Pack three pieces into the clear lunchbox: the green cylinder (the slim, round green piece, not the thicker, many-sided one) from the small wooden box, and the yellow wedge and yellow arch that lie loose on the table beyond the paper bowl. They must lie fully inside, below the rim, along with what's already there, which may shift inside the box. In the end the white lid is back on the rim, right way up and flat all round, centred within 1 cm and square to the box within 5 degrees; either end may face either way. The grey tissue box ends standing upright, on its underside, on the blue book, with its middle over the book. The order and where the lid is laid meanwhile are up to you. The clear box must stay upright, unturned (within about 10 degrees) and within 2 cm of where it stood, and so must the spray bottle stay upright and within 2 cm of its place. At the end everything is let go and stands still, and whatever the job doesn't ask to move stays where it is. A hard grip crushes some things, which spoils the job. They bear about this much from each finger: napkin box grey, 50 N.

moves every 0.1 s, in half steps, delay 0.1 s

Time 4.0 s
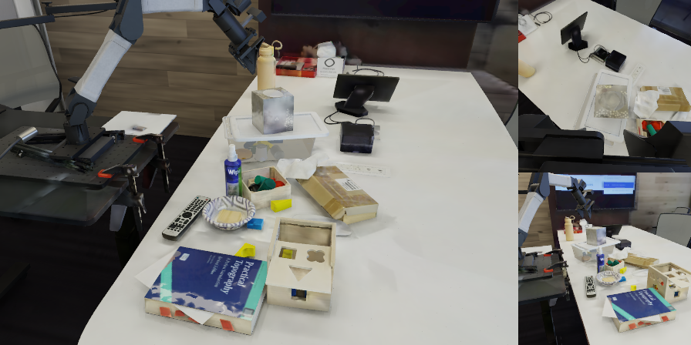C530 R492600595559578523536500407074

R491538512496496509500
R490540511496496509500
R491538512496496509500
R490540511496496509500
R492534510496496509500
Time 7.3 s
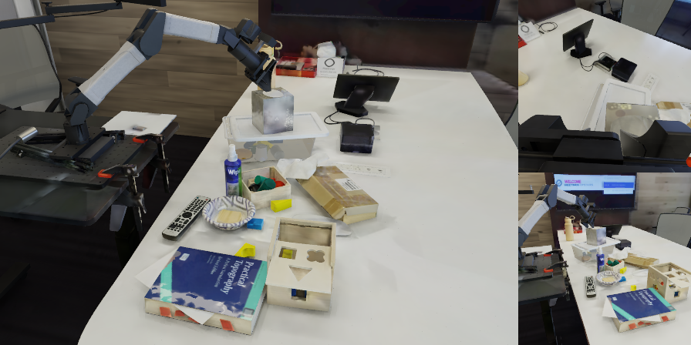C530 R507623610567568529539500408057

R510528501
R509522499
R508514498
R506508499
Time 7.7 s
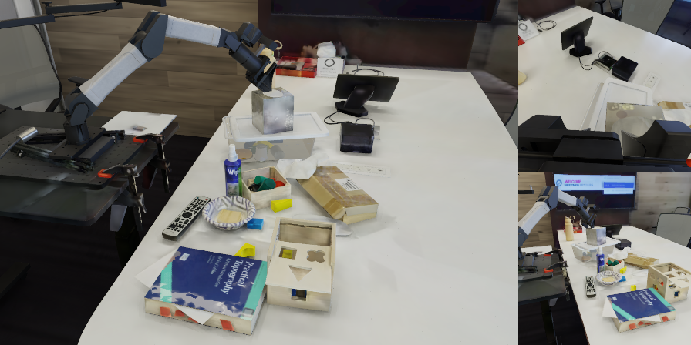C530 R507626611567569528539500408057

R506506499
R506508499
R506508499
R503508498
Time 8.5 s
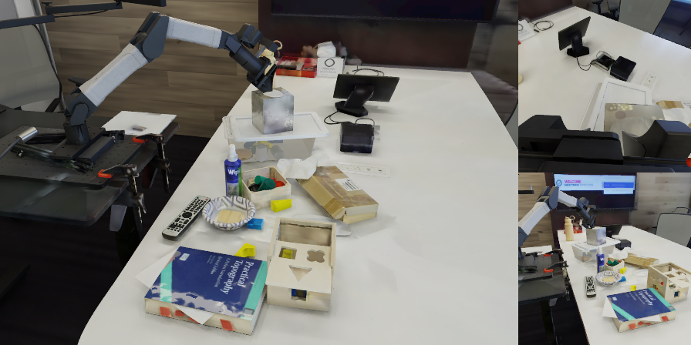C530 R508627610568568527537500407057

hold
hold
hold
R499500498500500500460
R500500500500498500460
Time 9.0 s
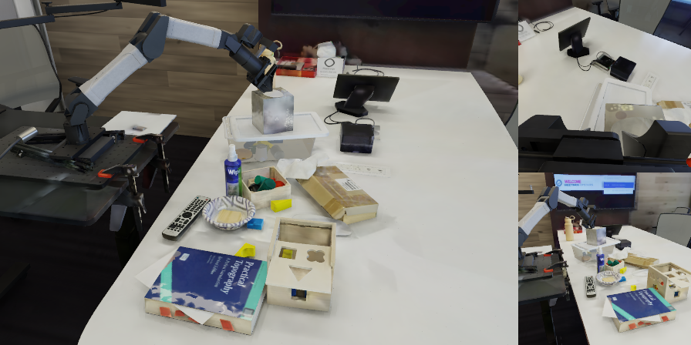C530 R508627610568568527537500407050

R499500498501500502460
R499502498501500502480
hold
hold
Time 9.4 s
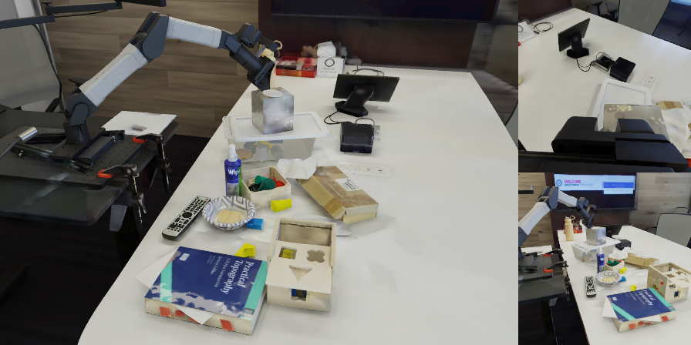C530 R509627610569567527536500407005

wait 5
R499478498503500498496
R500456500506498494496
R501424502507498489496
R500392504511498484496
R498368489512500481496
R498350473514502480497
R497358448510506482497
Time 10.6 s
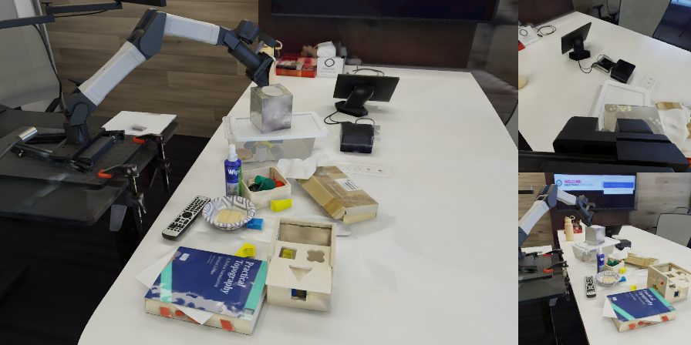C530 R507620610569566529537502407004

R499374424509512483497
R499394405505514485497
R502418425502512487497
R498424427501510490497
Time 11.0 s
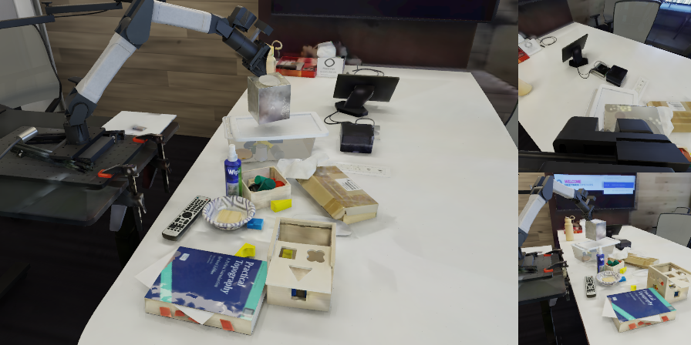C530 R506610601572563528533504406004

R493422425501510490497
R487416415501510490497
R495414429502510487497
R494414424501510486497
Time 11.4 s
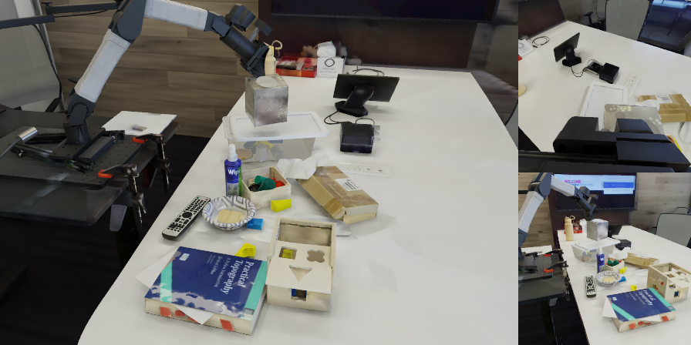C530 R504608591572565524528504404004

R489422418500510488497
R483426408499510491497
R491430426500508488497
R489432423500508488497
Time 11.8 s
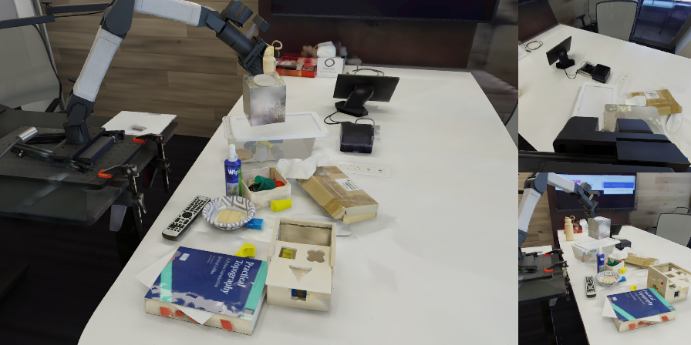C530 R503602578574564519521505402004

R484436419498508489497
R481438409497510490497
R488440426497508488497
R486442425496508489497
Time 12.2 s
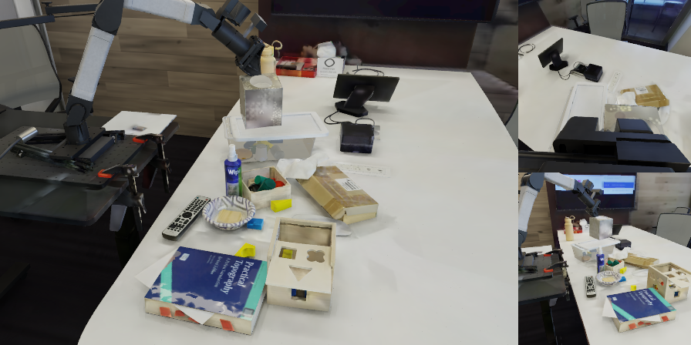C530 R501601568574565516516506402004

R481448421496506489497
R478450408496508489497
R486448422496506489497
R487448424496506489497
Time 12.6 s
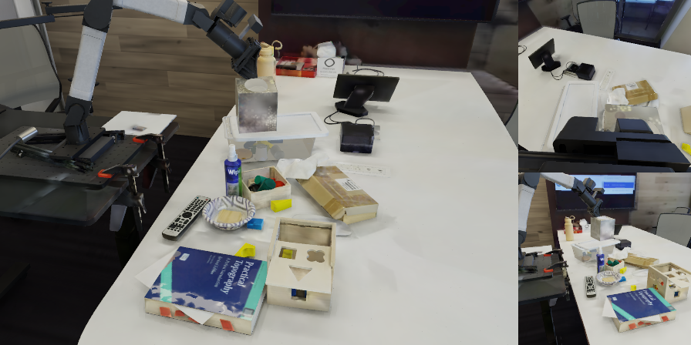C530 R498600556574566512511506401004

R482452422496504489497
R476458412494506490497
R484456426494506490497
R487456427493506488497
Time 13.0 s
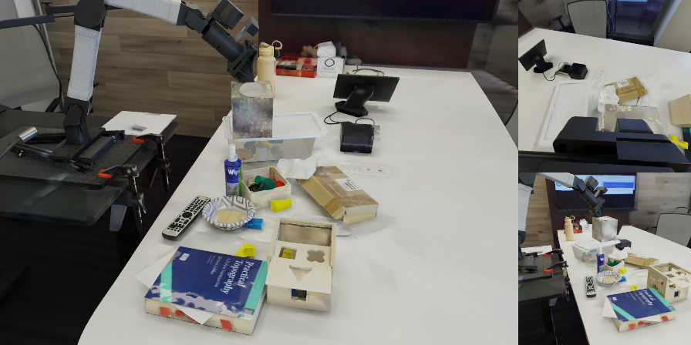C530 R496599545574566508505506400004

R481456425494504490497
R477460411494506490497
R482458427493504488497
R482460427493504488497
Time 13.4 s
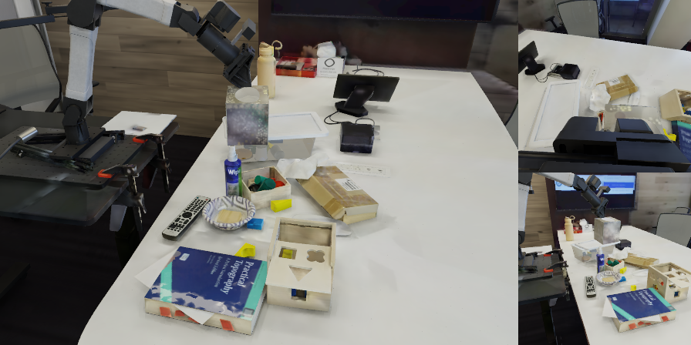C530 R494599533574567504500506400004

R481462425494504490497
R478464416494506490497
R481464430492504491497
R481466430492504491497
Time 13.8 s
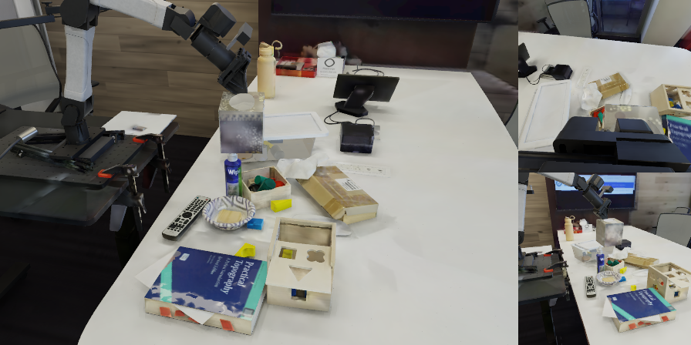C530 R492600522574567500495507400004

R480468428492504491497
R475472415492506491497
R481470430491504489497
R481470430489504490497
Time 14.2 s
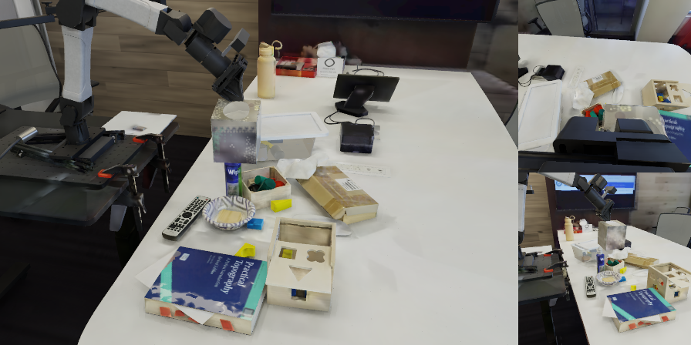C530 R489601508573568496488507401004

R481472430489504490497
R479478417490506492497
R480476431490504492497
R482482431490504492497
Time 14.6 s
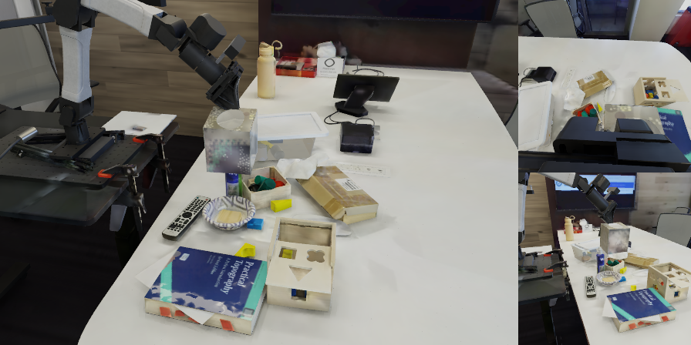C530 R487602499573568493484507401004

R482490431491504493497
R480498419491504496497
R481498432491504496497
R483510433490504499497
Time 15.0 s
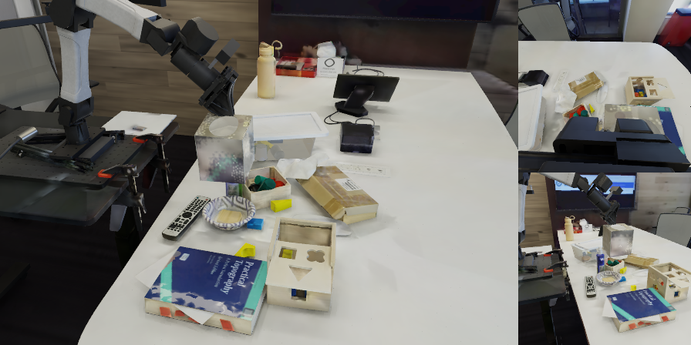C530 R484602486574566488479506402004

R484522430493504500497
R481532418494506501497
R482526434493504504497
R482524434492504502497
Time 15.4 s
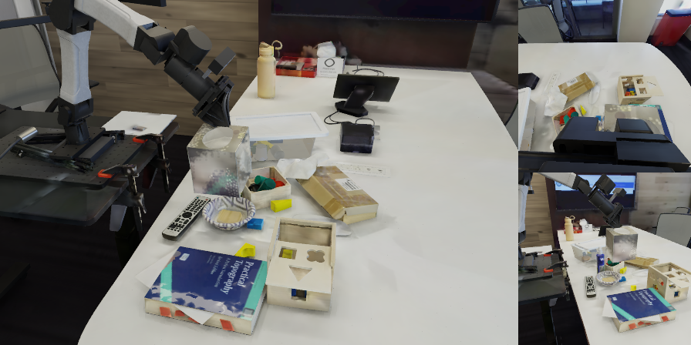C530 R482605477574566485475506403004

R485522432491504501497
R485524420493506500497
R485518432492504502497
R488514428491504501497
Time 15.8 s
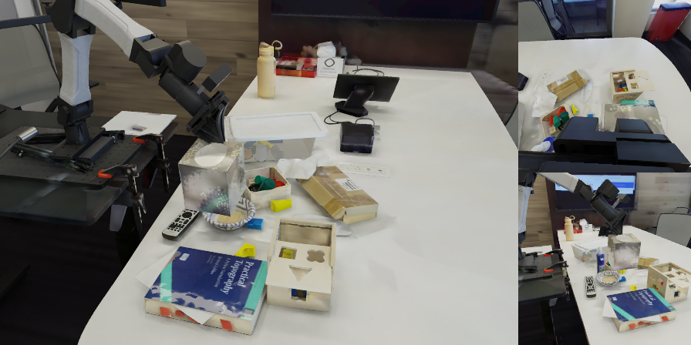C530 R479612468571568482470507405004

R494506424489504497497
R495502410488506495497
R498492422487504494497
R497492420487504494497
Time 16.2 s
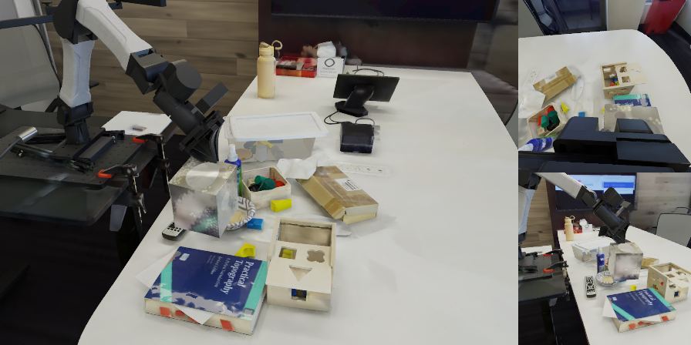C530 R476619458569570480465507406004

R500492418487504494497
R499498405485506495497
R498494422486504497497
R495498421486506497497
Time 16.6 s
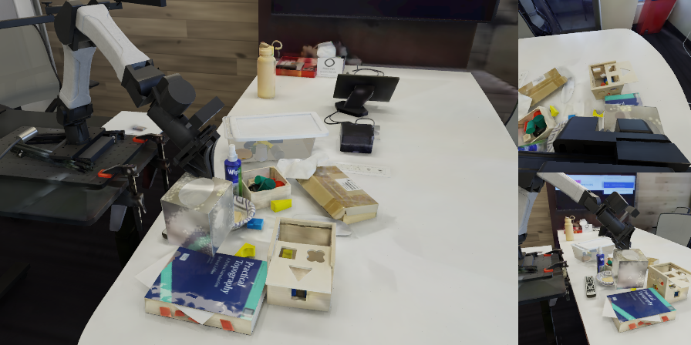C530 R474623448568570476461507408004

R498500418486506497497
R497502413486506497497
R493518418487506498497
R495526429487504498497
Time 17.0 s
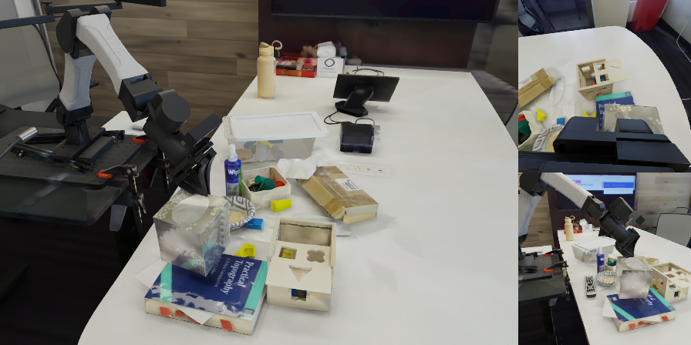C530 R472629437566570472456506410004

R501518446487500498497
R504516463489498497497
R508508470488498495497
R507506473488498495497
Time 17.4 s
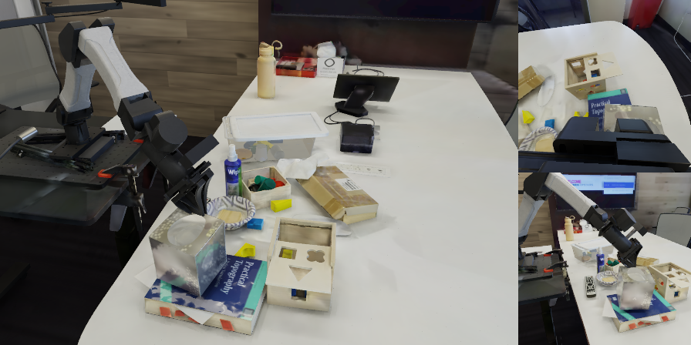C530 R472636433565570471455506411004

R499504479489498497497
R495510484491498501497
R492514486492498502497
R491522489495498503497
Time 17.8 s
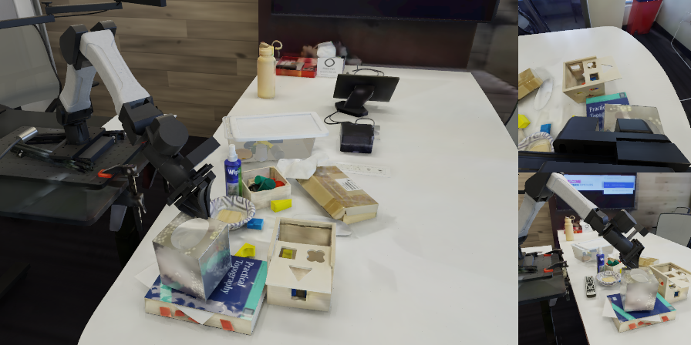C530 R473637432567568470455505411004

R489526490495498503497
R488524491495498503497
R488522491495498503497
R489518490494498501497
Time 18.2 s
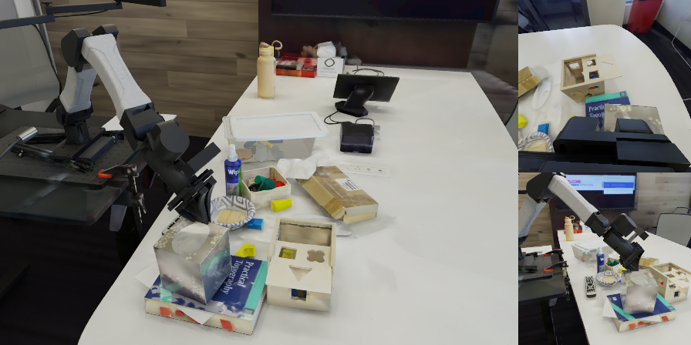C530 R473640432567568470455505411004

R489512490494498501497
R488508491495498503497
R487506489495500503497
R487506489495500503497
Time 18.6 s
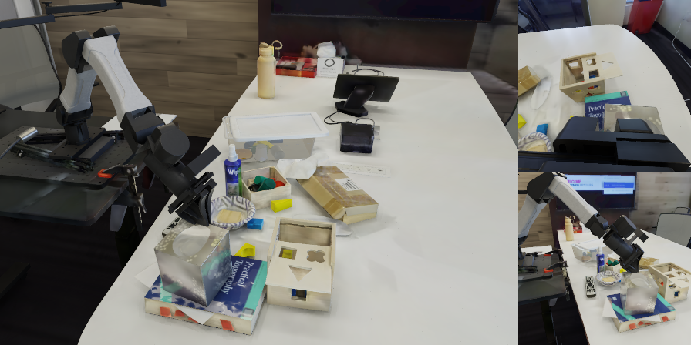C530 R474642432567567470456505411004

R488506491495498503497
R488506491495498503497
R488504491495500503497
R490504492
R493502492
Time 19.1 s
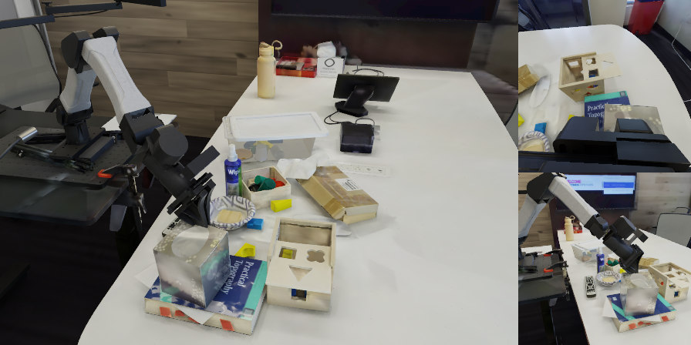C530 R473642431568567470457503410004

R495502496
R495500496
hold
hold
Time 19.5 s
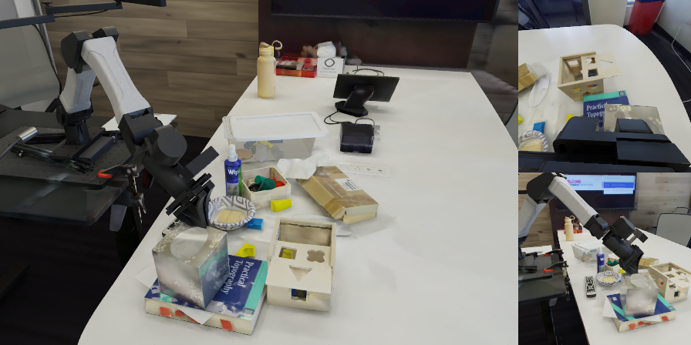C530 R472642431567567470457503410004

R499500498500502500533
R499500498500502500533
R500500500500500500527
R502498499500500500505
hold
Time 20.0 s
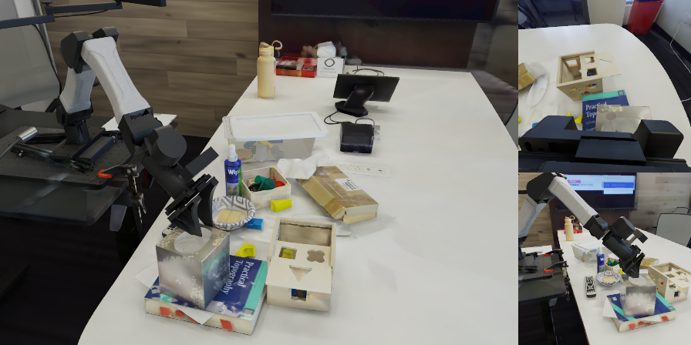C530 R472642431567568469456502410037

R504498502
R504498502
R504498502
R504498502
R503498501
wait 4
R503474498496500498500
R505450497494500494500
R509418495489500490500
R512386493485500486500
R519382521485496486500
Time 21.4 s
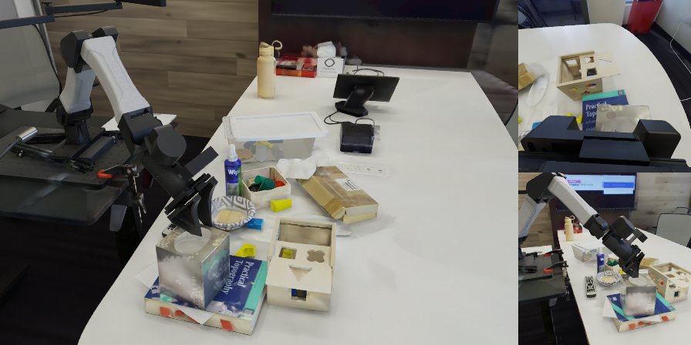C530 R472641430567567468456502410036

R523398551487492489500
R522434564494492494500
R527462581499490498500
R525474590500490500500
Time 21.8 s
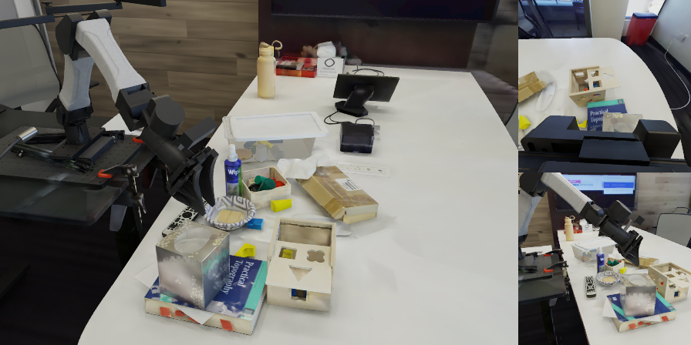C530 R475628435571562467459498409036

R523470593499490498500
R519464568498494497500
R521458567499494494500
R521458571499494494500
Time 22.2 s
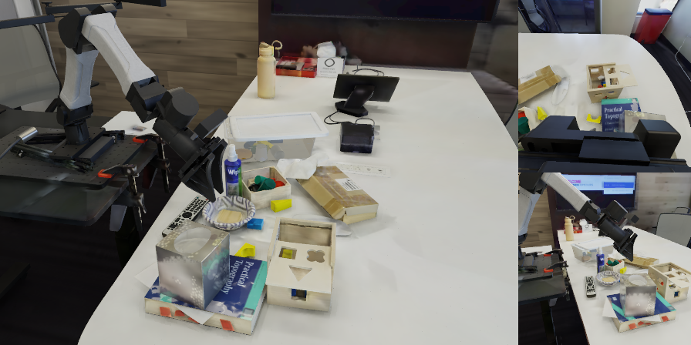C530 R478628449571565472465498406036

R522462587500492496500
R521462571499494494500
R521462571499494494500
R520464572500496496500
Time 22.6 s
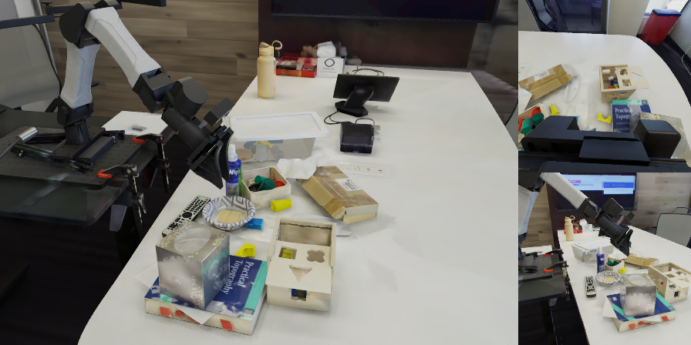C530 R481627459572565476469498405036

R522464584500494496500
R519466570500494496500
R515468572501494497500
R512470574501496497500
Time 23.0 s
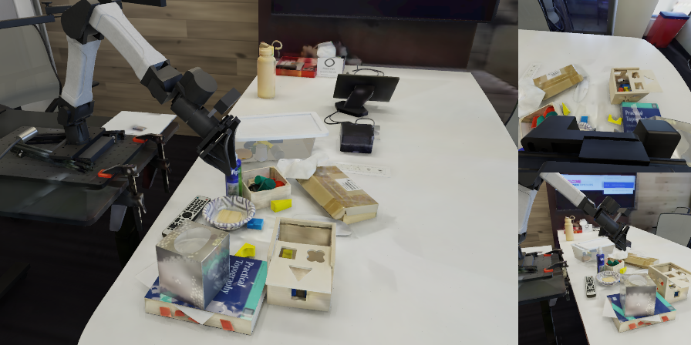C530 R485625470573565479474498403036

R515470589502494499500
R513472573502494496500
R512472572502496496500
R512472574502496496500
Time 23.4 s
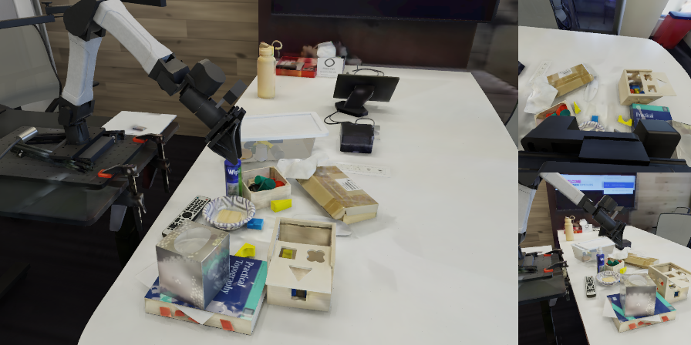C530 R488624482573566483479497402036

R514472587501494497500
R511472573502494496500
R511476573503496498500
R511478573502496499500
